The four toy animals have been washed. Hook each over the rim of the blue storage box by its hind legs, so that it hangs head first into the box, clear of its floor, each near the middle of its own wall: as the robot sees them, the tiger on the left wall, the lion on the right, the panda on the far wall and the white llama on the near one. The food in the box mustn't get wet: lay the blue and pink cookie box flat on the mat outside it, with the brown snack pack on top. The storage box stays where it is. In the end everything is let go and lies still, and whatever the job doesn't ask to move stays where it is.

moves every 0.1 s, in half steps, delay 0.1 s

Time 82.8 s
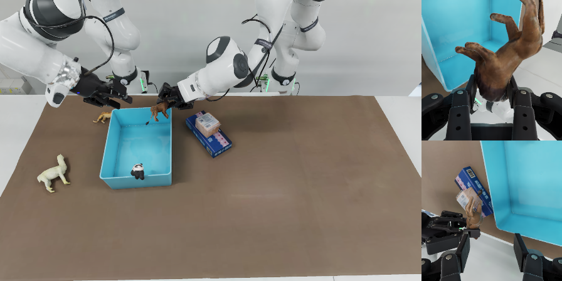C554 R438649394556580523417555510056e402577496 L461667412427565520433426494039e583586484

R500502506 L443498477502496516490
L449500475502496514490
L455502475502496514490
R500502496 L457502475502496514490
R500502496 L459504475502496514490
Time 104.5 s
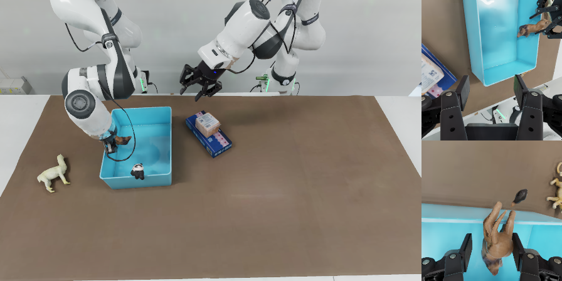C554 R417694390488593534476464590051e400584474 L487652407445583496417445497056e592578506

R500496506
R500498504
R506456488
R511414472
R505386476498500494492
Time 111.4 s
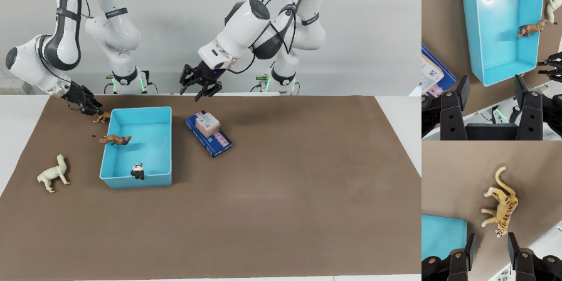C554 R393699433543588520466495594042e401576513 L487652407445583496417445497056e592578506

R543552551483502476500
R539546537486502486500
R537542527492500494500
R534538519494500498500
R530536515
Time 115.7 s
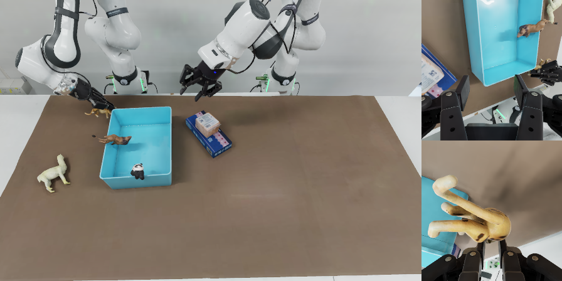C554 R403699438559580513456519588019e401576519 L487652407445583496417445497056e592578506

R506398498488470502490
R502418500492478504490
R512422492490476504490
R522424487490474504490
R533418479488470504490
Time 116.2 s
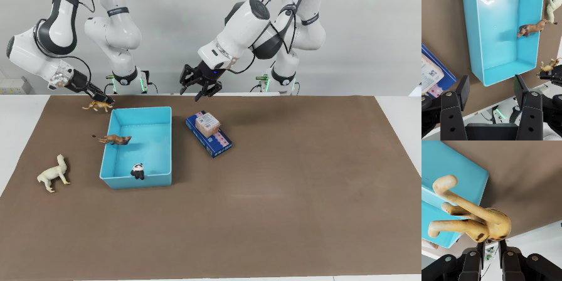C554 R406686435559579514445526579019e403577524 L487652407445583496417445497056e592578506

R543426465488470504490
R553436457486470502490
R559446451486470500490
R543460465492478498490
R523474477470448487490
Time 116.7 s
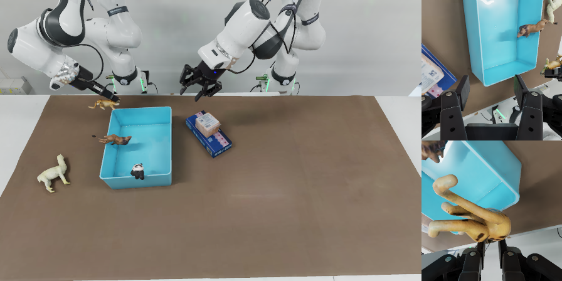C554 R416676427554582517431532565019e402577524 L487652407445583496417445497056e592578506

R504482488449418479490
R494486494431392472490
R492484496423382470490
R490484496419378472490
R490486498417376474490
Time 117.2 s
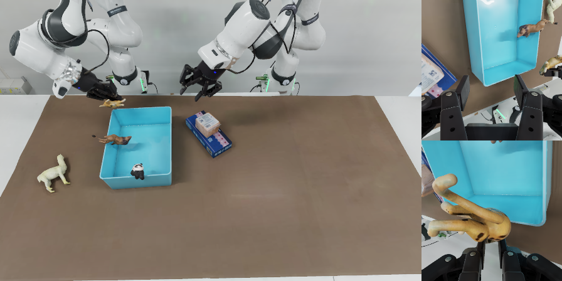C554 R419675425556581519418557502019e399577522 L487652407445583496417445497056e592578506

R486488500417376476490
R484488502417376478490
R482488504417378478490 L474488489512492496500
R482488506418382480490 L451476477524484493500
R482488506440412487490 L449476475524484493500
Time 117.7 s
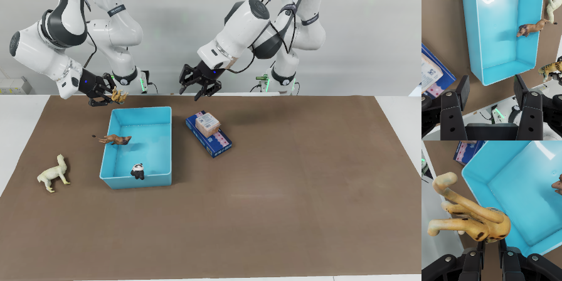C554 R419675424557580519464545418019e394577522 L486651407445584497417445494056e591578504

R482486508440414487490 L435474462528480491500
R482484510434406484490 L427476456532478489500
R482484510446422489490 L437482462528482489500
R504482492462444493490 L433482462526482491500
R527482473476462497490 L433486466524482489500
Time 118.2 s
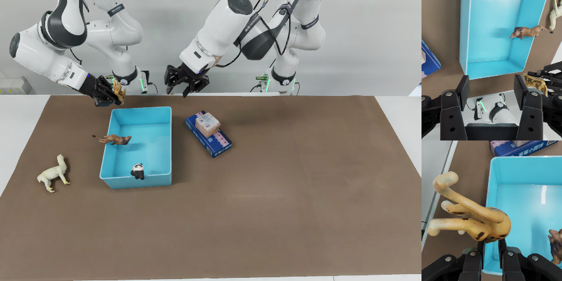C554 R420676423557580519521509403019e391577521 L476646402450586506416453475056e586582491

R545480455480468499490 L429486468526480487500
R535484459488478502490 L443490477518486490500
R541488449490478500490 L440508481516486490500
R547490441490478498490 L442526487514486490500
R558490431490476496490 L438538492516486488500
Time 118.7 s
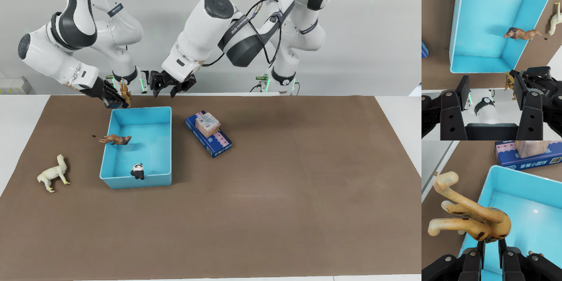C554 R428675418554582520539497408019e390576517 L467644398453587513417461461056e580590478

R543490445494482496490 L448530495510490490500
R545490443494480496490 L464520495506494492500
R550488437492478496490 L480510496502496494500
R554484433490476496490 L490504498500496494500
R543484445492482496490 L494502500498496494500
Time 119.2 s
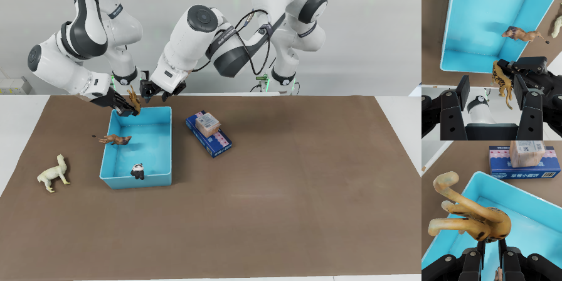C554 R438675408553582523551491415019e394576505 L461648397454587518417466455056e575596471

R537486449492484496490 L494504502498498494500
R531486455494486496490 L494506504
R527484459494488496490 L494506502
R523482465494490496490 L496506500
R519482468496490498490 L500504498
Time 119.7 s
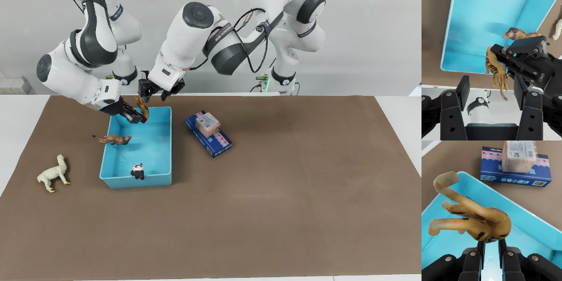C554 R447676401552582524560486421019e398576496 L460648397457589517417468454056e574596471

R515482474496492498490
R513482476498494498490
R513482478498494496490
R511480478498494496490
R510480480498494496490
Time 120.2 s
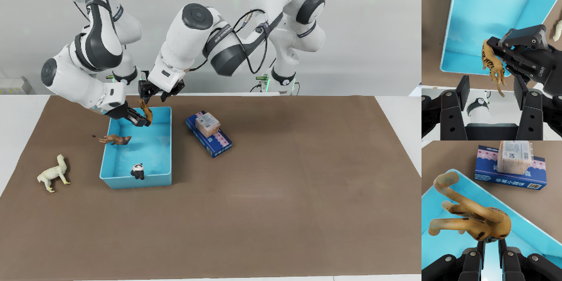C554 R450676397551582525563484424019e400577492 L460648397457589516417468454056e574596471

R506480484
R502480490
R498480492
R496480494
R496480496
